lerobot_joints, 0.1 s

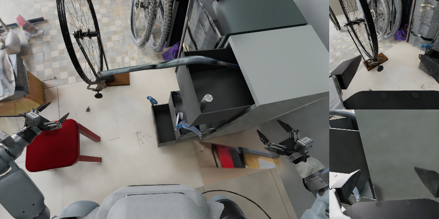R joints -126 53 121 121 65 -35 -56, 301 -448 689, 88 36 -30, 38 -92 1, 101. L joints 79 -54 -84 -109 -18 36 72, 428 436 551, 83 -44 -35, -49 -87 -5, 101. Camera 151 4 1300, 33 -7 -94, -3 -100 6
{"right_j1.pos": -125.8, "right_j2.pos": 53.1, "right_j3.pos": 121.1, "right_j4.pos": 120.7, "right_j5.pos": 64.8, "right_j6.pos": -35.2, "right_j7.pos": -55.9, "right_grip.pos": 100, "left_j1.pos": 79.5, "left_j2.pos": -53.7, "left_j3.pos": -83.7, "left_j4.pos": -109.1, "left_j5.pos": -17.9, "left_j6.pos": 36.4, "left_j7.pos": 71.7, "left_grip.pos": 100}

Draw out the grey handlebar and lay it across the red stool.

{"right_j1.pos": -125.8, "right_j2.pos": 53.1, "right_j3.pos": 121.1, "right_j4.pos": 120.7, "right_j5.pos": 64.8, "right_j6.pos": -35.2, "right_j7.pos": -55.9, "right_grip.pos": 100, "left_j1.pos": 79.2, "left_j2.pos": -39.8, "left_j3.pos": -78.8, "left_j4.pos": -106.4, "left_j5.pos": -21.3, "left_j6.pos": 34.5, "left_j7.pos": 74.4, "left_grip.pos": 100}
